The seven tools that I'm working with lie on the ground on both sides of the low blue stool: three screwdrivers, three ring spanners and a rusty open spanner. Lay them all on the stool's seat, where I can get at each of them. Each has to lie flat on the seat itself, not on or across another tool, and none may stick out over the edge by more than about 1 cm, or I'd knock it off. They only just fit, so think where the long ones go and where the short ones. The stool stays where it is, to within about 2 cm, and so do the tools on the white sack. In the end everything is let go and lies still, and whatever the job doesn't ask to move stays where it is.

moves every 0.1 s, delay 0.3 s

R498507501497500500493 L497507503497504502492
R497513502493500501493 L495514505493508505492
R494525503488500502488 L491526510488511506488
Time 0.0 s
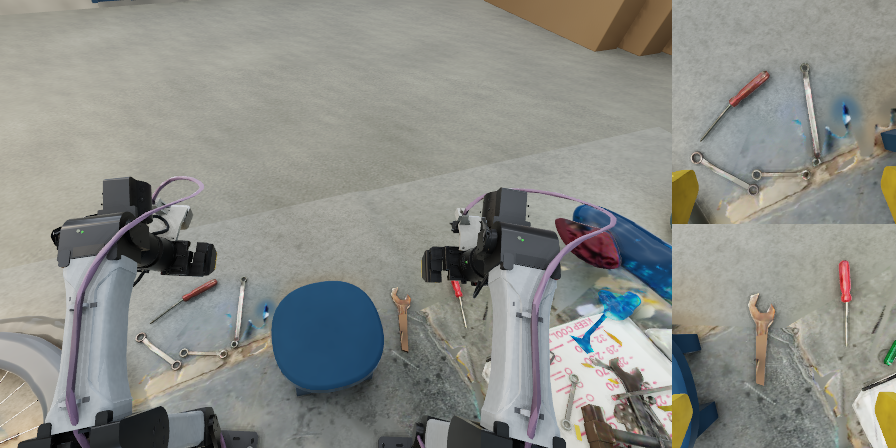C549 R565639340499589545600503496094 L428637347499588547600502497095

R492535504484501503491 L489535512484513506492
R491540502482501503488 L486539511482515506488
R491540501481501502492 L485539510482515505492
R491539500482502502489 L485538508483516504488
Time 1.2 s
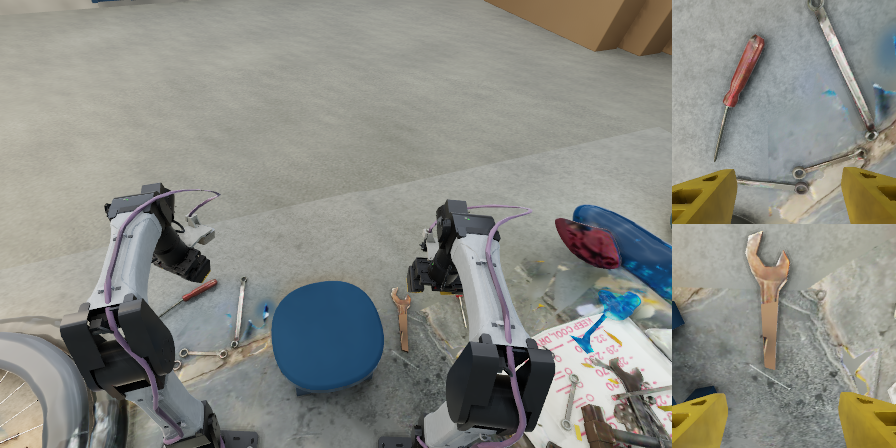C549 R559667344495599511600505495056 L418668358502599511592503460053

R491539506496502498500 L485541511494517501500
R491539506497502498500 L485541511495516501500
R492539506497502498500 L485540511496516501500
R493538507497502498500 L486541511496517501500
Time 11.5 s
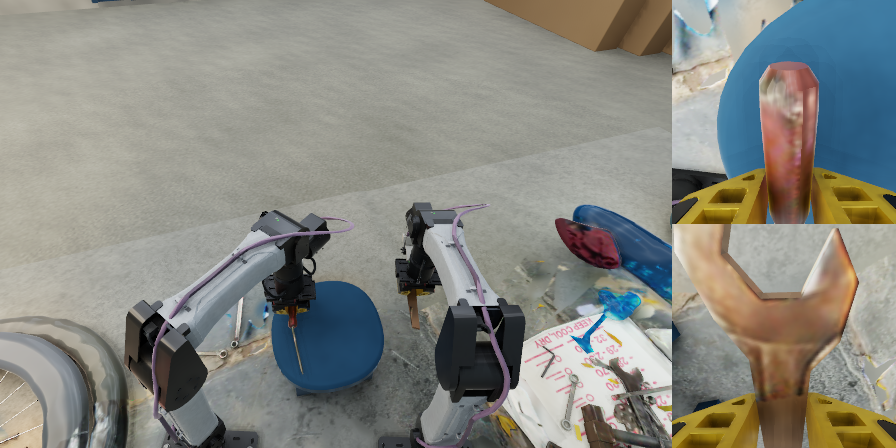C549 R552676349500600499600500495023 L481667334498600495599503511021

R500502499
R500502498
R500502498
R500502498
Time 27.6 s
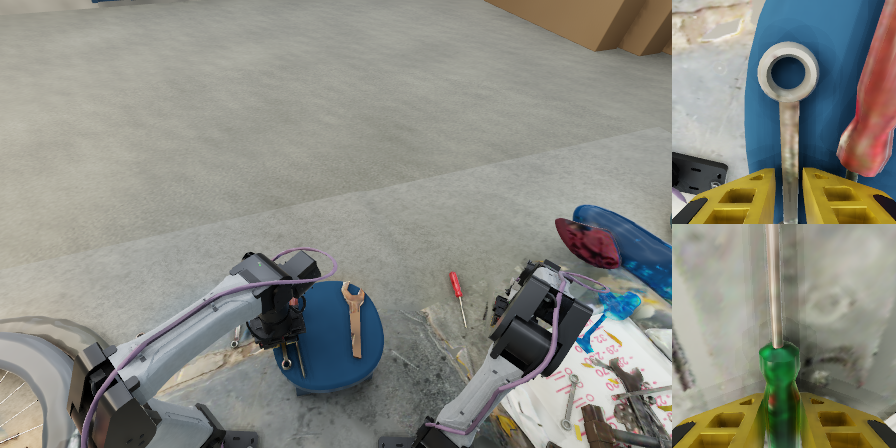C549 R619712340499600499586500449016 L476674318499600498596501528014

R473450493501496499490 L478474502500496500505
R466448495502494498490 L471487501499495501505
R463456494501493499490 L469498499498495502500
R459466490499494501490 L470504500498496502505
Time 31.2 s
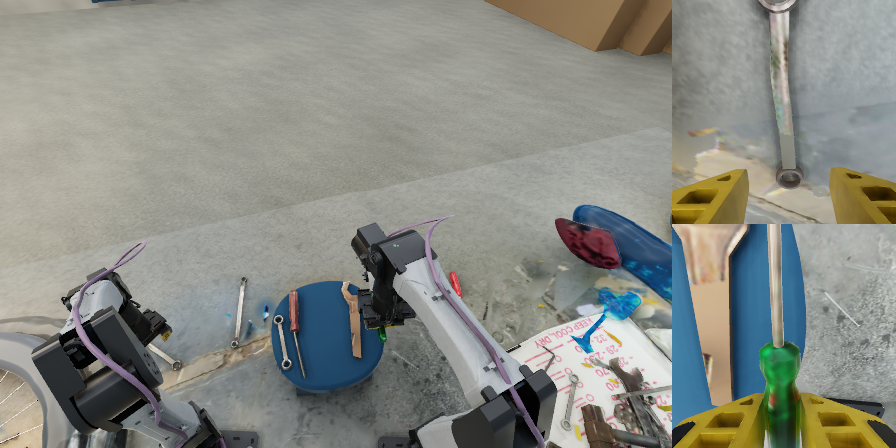C549 R527663321499600499600501509016 L395699325503600497555501584042

R498515501 L495520503
R498512502502502501490 L494517504
R498510501503502501490 L494516504
R499509501503502501490 L495516503
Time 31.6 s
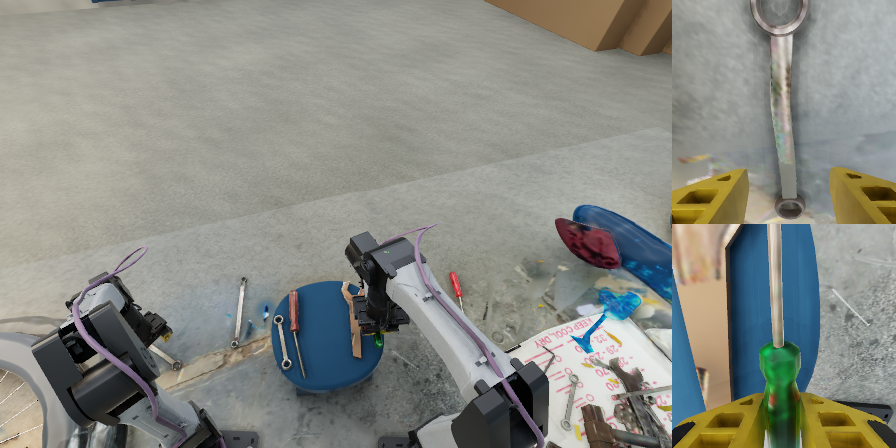C549 R527668321500600497600500508016 L394704326502600498554500584042

R499510500 L495516502
R499508500 L495515502
R499505500 L496512502
R499501500503501501490 L496509502
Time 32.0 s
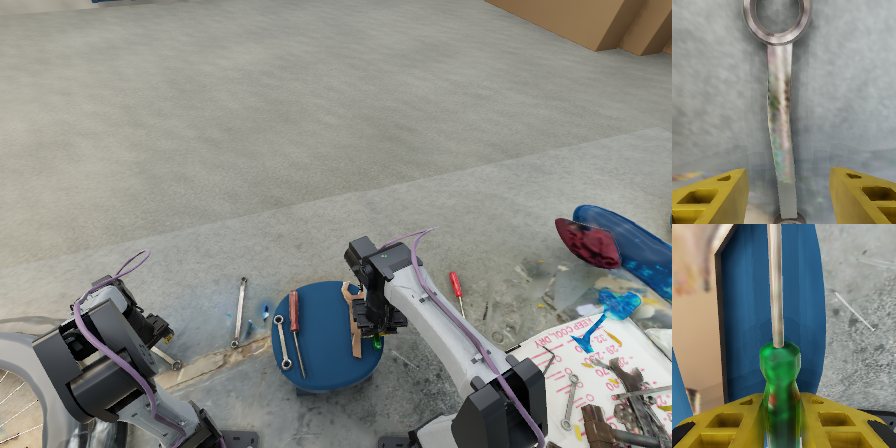C549 R526672321501600497600500507016 L393707327502600499554500584042

L496508501
L497507501
R500499498 L497507500
L497507500
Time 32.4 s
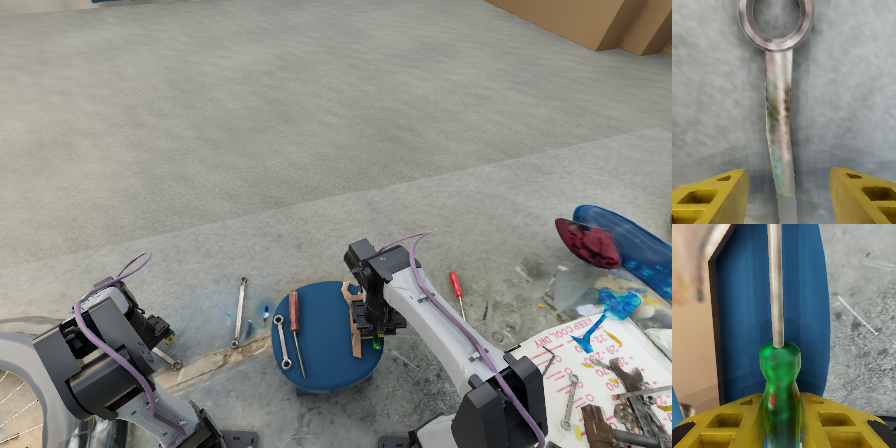C549 R526673321500600497600500507016 L393708327501600499554500584042

L498506500
L498504500
L499502500
L499500500
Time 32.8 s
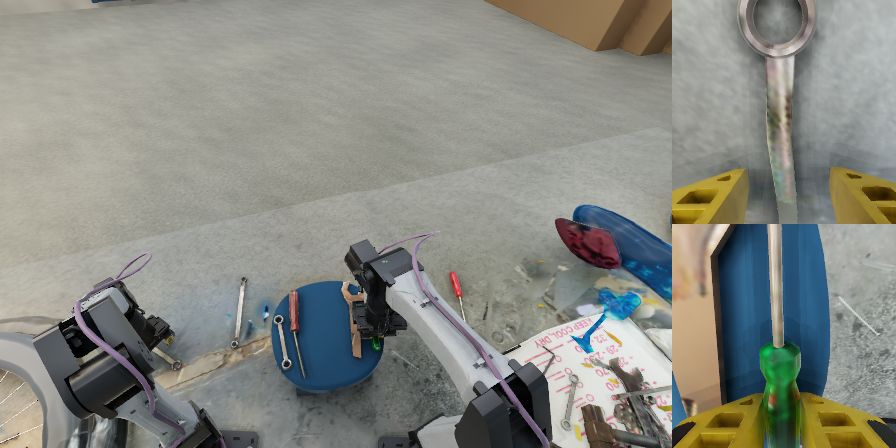C549 R526673321499600499600501506016 L393709327501600499554500584042

hold
hold
R500501500500500499514 L500500500499499500460
R500501500500500499507 L500500500499500500460
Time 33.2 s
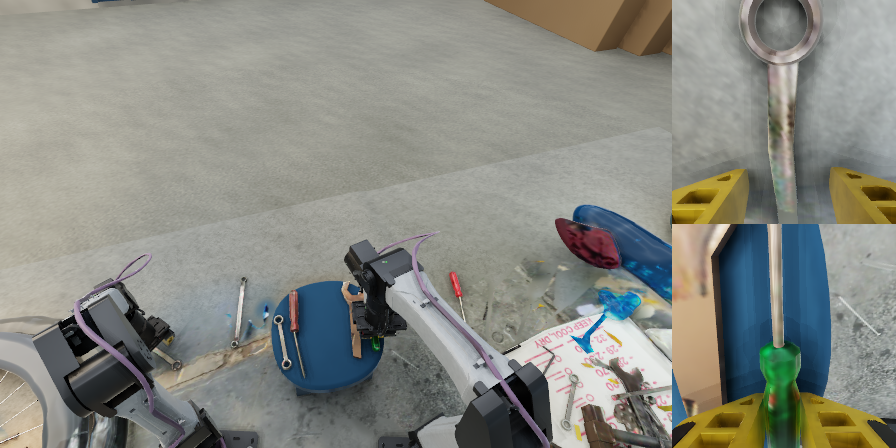C549 R526673321499600499600501506016 L392710327501600499553500585042

R500500500500500500505 L500500500499500500482
L500499500500500500490
L500499500500500500490
L500499500500500500490
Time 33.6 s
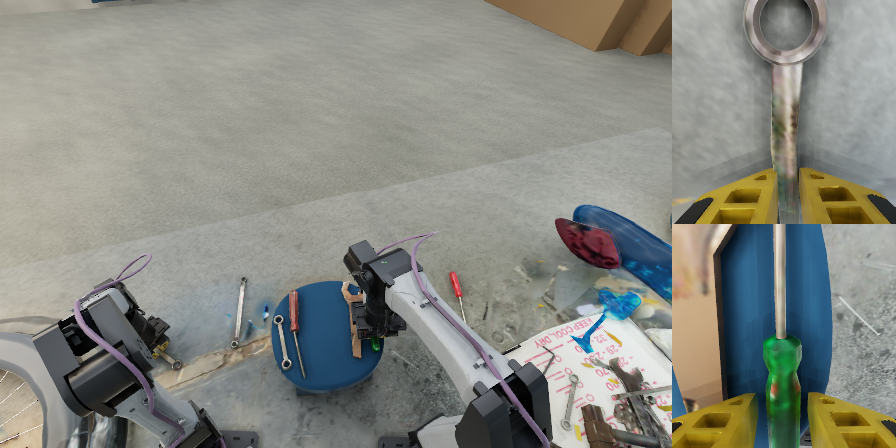C549 R526673321500600500600500507024 L392710327501600499552500585010

hold
R501492500 L500491500
R501484500 L500483500
R505471503 L507466500500502500490
R508459507 L512451501501504501490
R516470510498500499505 L521446500502506501490
R521488510496499498505 L529449498501507501490
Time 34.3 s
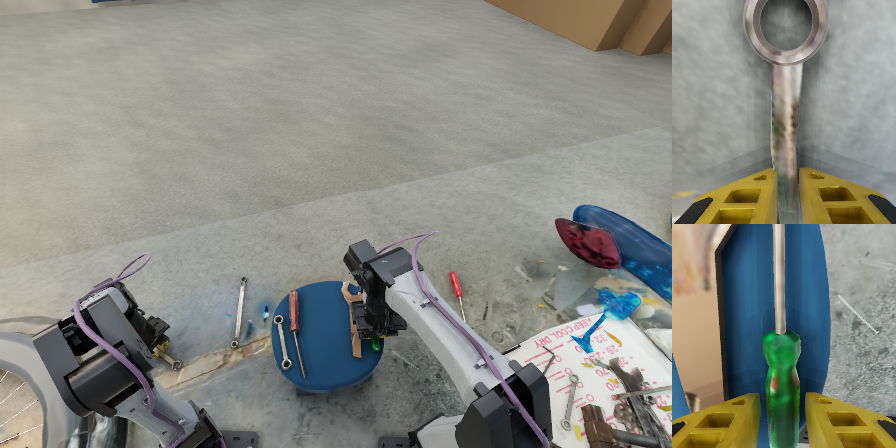C549 R526671321499600500600501506023 L393709326502600498552501585011

R525502509494498498500 L535457494500507500490
R524505511496497498505 L537461492499507499490
R522505514498496499505 L535460493499507500490
R520505516499496500500 L533458494500507500490
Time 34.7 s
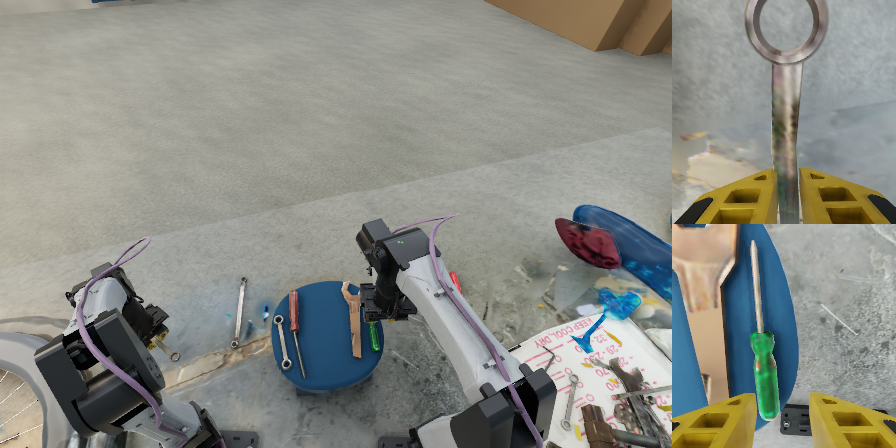C549 R530662325499600502600501503027 L398695328500600500557500582011

R520507519499496500505 L533459494501506500490
R520508521500496500505 L534460492501506500490
R519508522501496500500 L535461492501506500490
R522509524502497500505 L537463492501506500490
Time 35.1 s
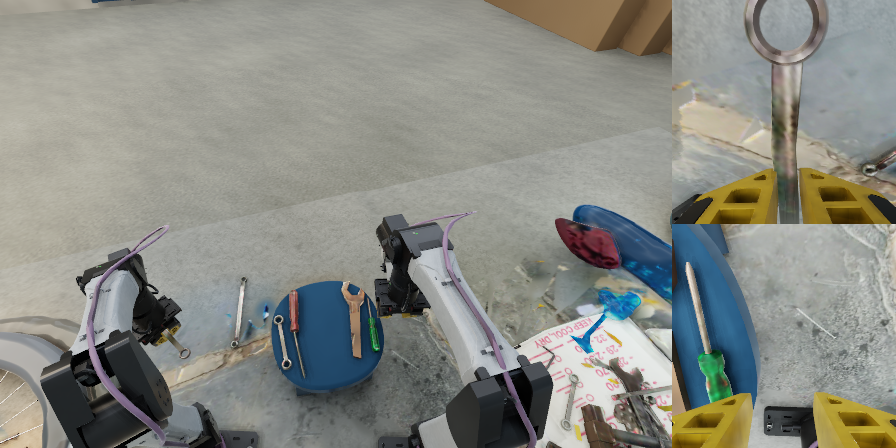C549 R539665329500600499600500502033 L410683327501600498565501576011

R524510525502497500505 L538465492501507500490
R519509522501497500500 L529473491501505500490
R520511523501496500505 L529476491501505500490
R523513525502496501505 L532478491501506500490
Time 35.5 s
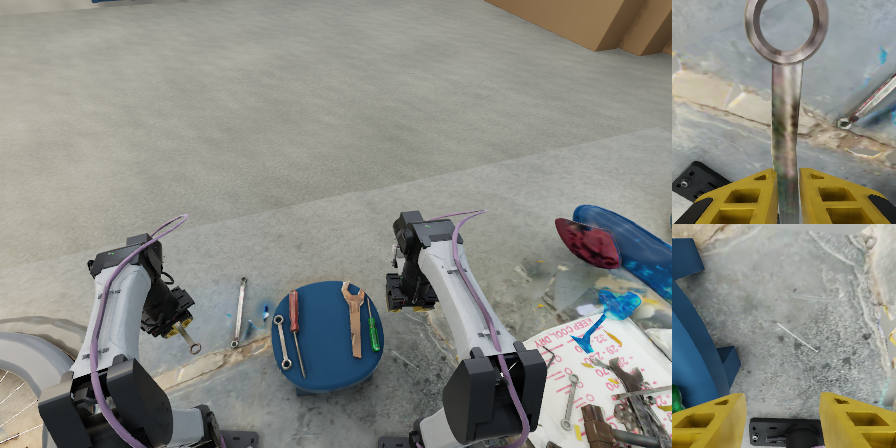C549 R545668334500600498600500501038 L420674327500600499571500570011

R528515529502497501507 L539478493502508500490
R530517531502498501505 L541479493504509500490
R529517532502497501507 L541483492504508499490
R528517531503497501505 L541486492504507499490
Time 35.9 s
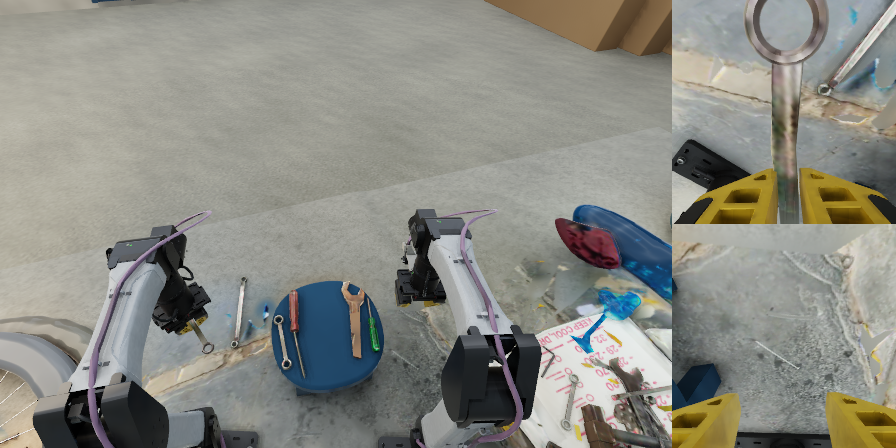C549 R553672339500600497600500501045 L430668326500600498578501563011

R529517531503497500500 L541488493503507499490
R530517531503497500500 L541489494503507499490
R530518531502497500500 L541490495503507498490
R531519530502497500500 L541492496502506498490
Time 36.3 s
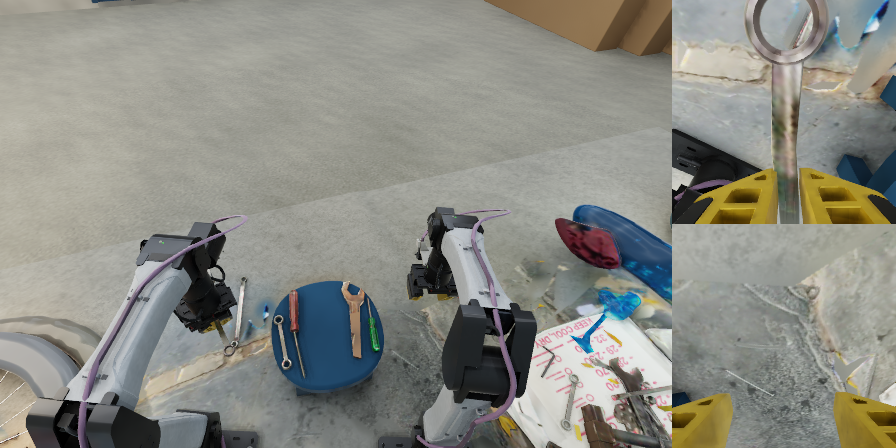C549 R564679348500600497600500499052 L446665324500600499586501550011

R531519529502497500500 L541494496501506499490
R531519529502497500500 L542493497501507499490
R531518529502498500500 L542493497501507499490
R532519529 L541492497501507498490
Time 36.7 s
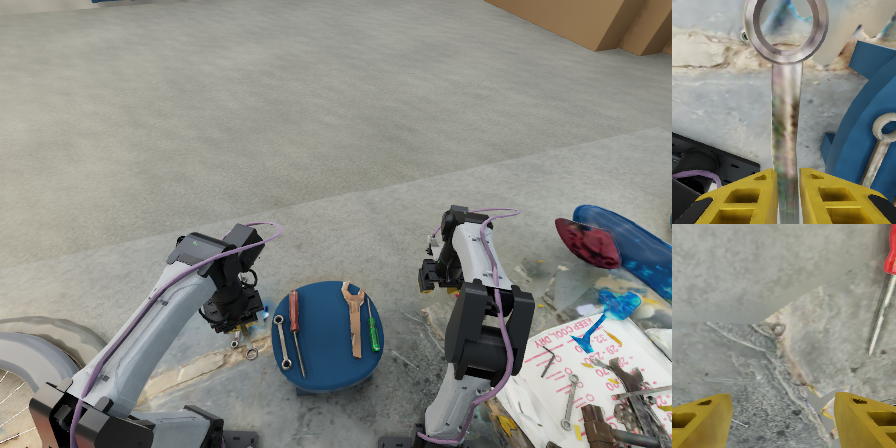C549 R573685355500600498600500498052 L460663323500600500592500540011

R532520528 L541493496501507498490
R532521527 L541493496501508499490
R530523526 L542495496501509499490
R529525524500498501500 L542496496501509499490
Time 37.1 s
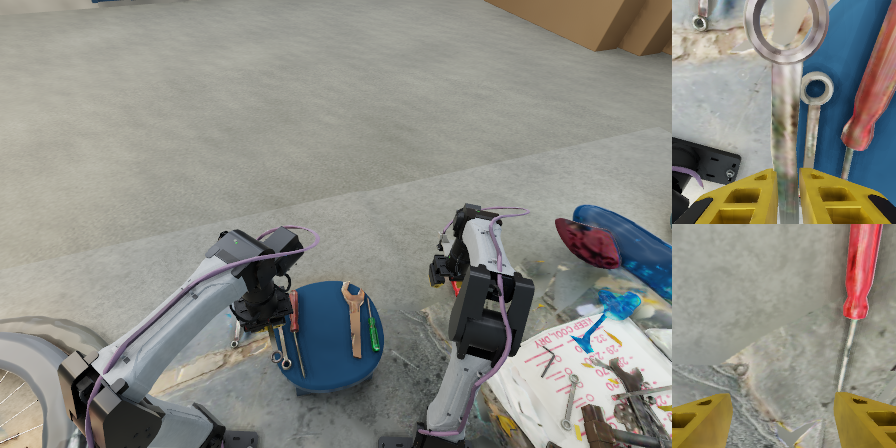C549 R582690363500600499600500498052 L472663322500600500595500531011

R519518517 L527497497500505499490
R514521512 L521503498500502499490
R510522509 L517508498500501500490
R509520509 L515507499
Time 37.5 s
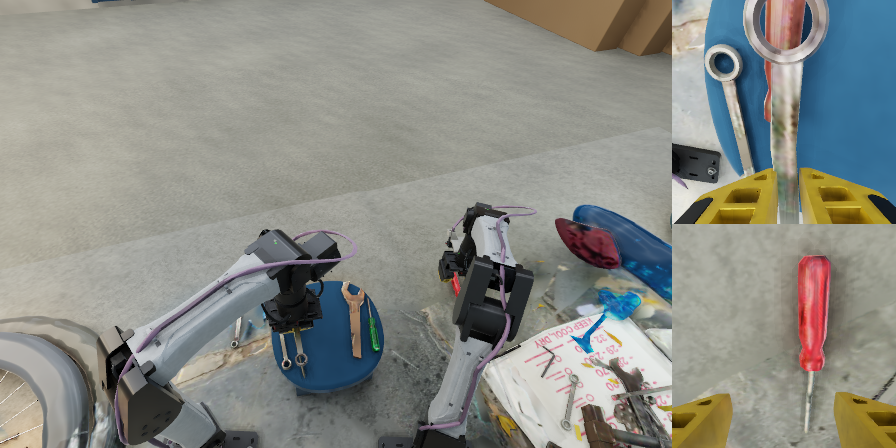C549 R591697370500600499600500497052 L486663321499600499598501520011

R506522508 L512511499
R505521506 L507512501
R503520505 L503514500
R502523502 L503512500
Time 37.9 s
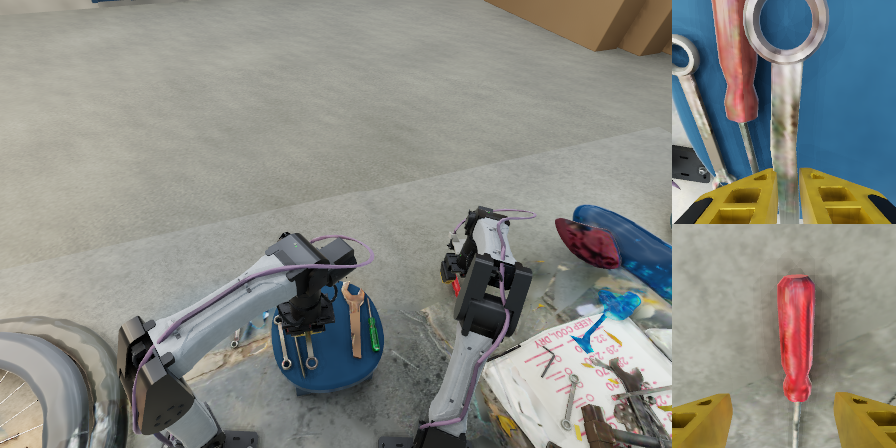C549 R594702372500600499600500498052 L491665321498600498598503518011

R501523500 L503509500
R501523500 L504507500502500497490
R500521499 L503506500502500497490
R500521499 L503505499502500497490
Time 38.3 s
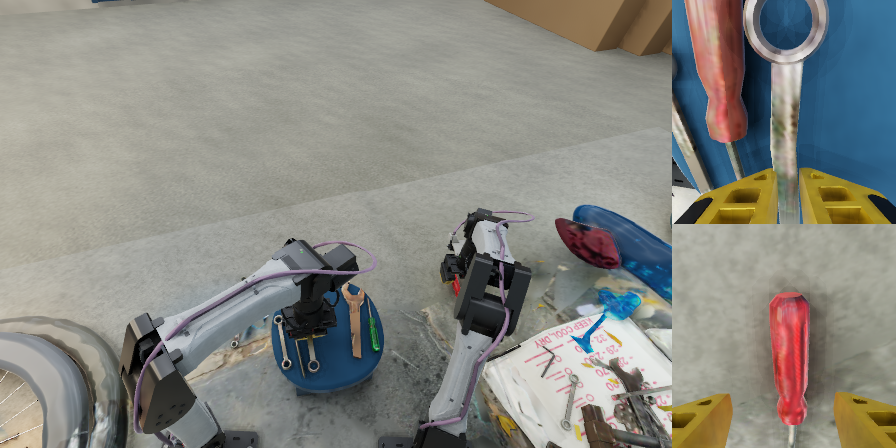C549 R595706374501600501600499498052 L491671321497600497598504519011

R500520499 L502504499502501497490
R500517499 L502501499502501497490
R500515498 L502498499502501497490
R500513498 L502497499502501497490
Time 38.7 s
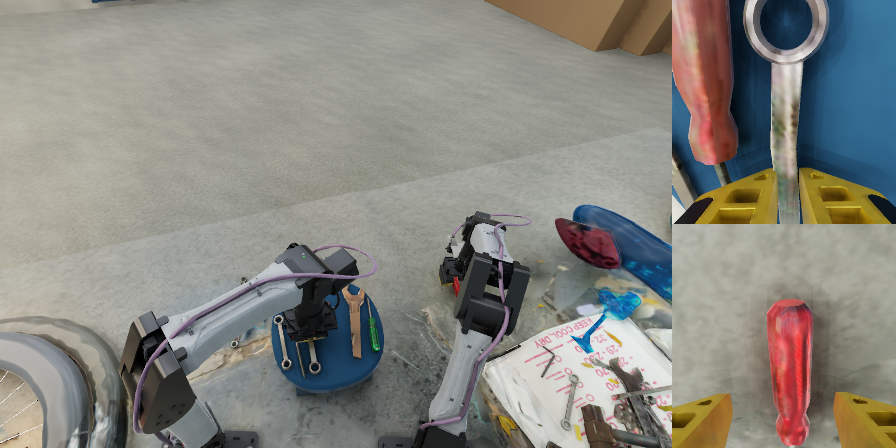C549 R595708374501600501600499498052 L491674321497600497598504519011

R500512498 L502497499502501497490
R500512498498500502500 L502497499
R500512497498499502500 L502497499
R500510498 L501497498
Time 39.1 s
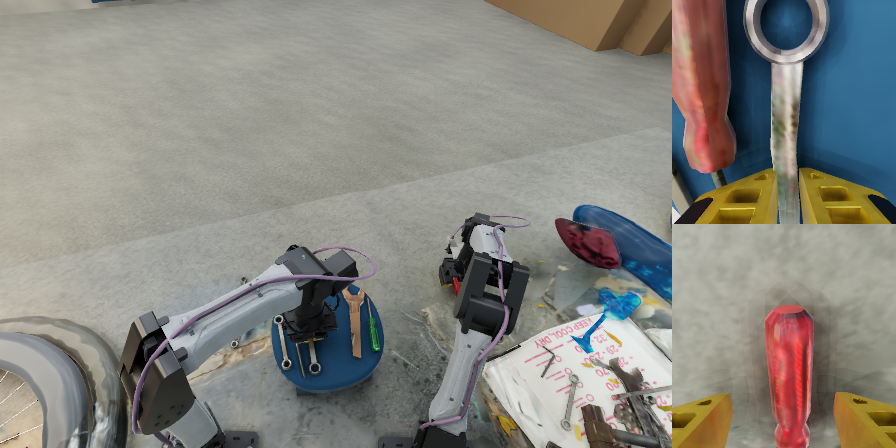C549 R595709374501600501600499498052 L491674321497600498598503519011

R500506498 L500498498
R499502499
R499500500
hold
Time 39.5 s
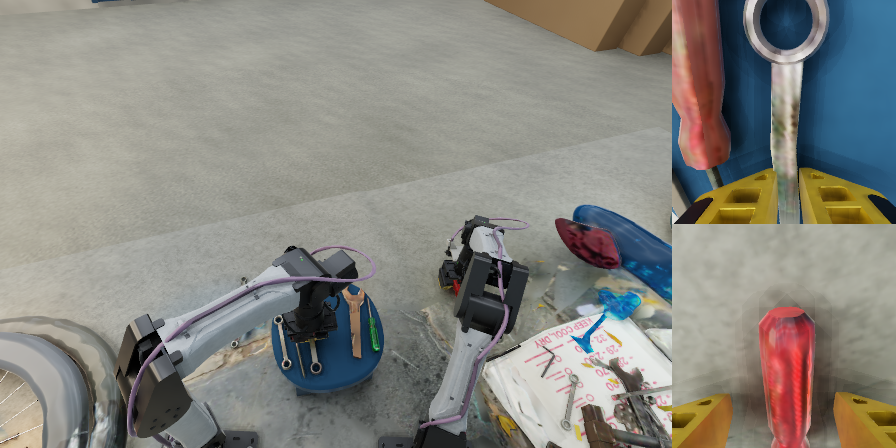C549 R595712373500600499600500499052 L492674321499600499598501518011

hold
hold
R499499500500501500460 L499500499499500501514
R499499500500501500460 L499500499499500501507
R499499501500501500466 L499500499499500501505
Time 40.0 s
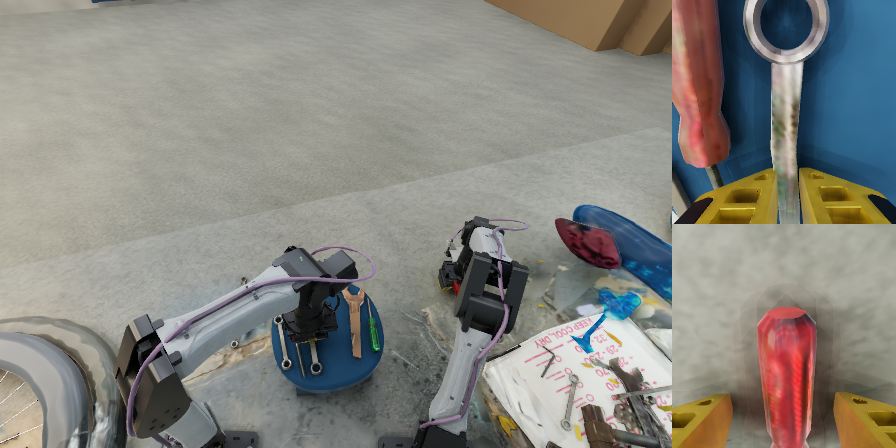C549 R595712373500600499600500499052 L492674321499600499598501518011

R499499500500501500479
R500499500500500500479
R500499500500500500479
hold
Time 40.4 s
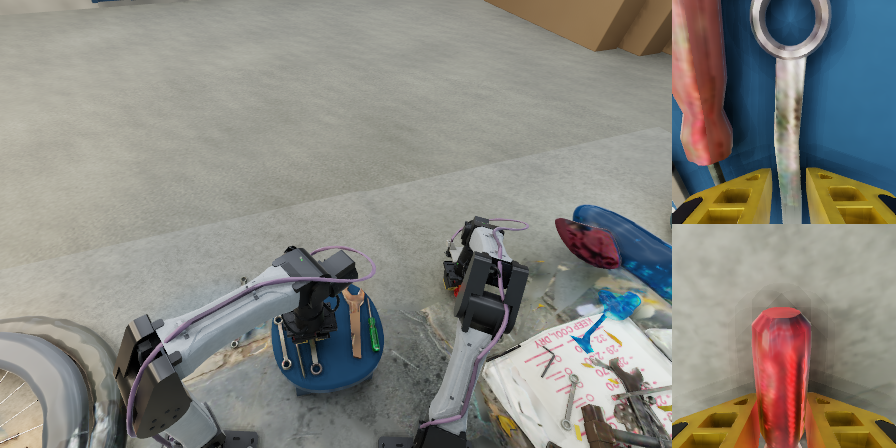C549 R595712373500600499600500499021 L492674320499600499598501518018

R499490500 L501493501
R500482500 L501486502
R492466497 L498474503
R484450496 L494468504
